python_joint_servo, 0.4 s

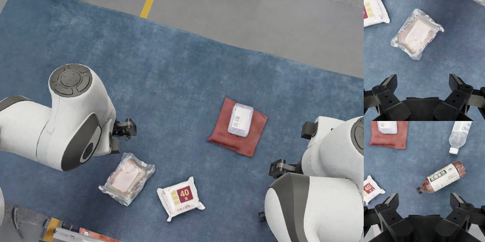R joints 20 -38 -20 -159 -15 122 -33, 334 -255 254, -1 0 -100, -1 -100 0, 85. L joints -4 -22 -5 -163 -3 140 109, 345 199 175, -1 0 -100, -35 94 1, 85. Camera 147 -40 1019, 32 8 -94, 25 -97 0
right.servo_j([0.341, -0.658, -0.356, -2.780, -0.255, 2.132, -0.583])
right.gripper.move(0.085)
left.servo_j([-0.069, -0.389, -0.081, -2.842, -0.052, 2.439, 1.895])
left.gripper.move(0.085)

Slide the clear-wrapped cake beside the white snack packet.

left.servo_j([-0.030, -0.560, -0.037, -2.770, -0.025, 2.208, 1.953])
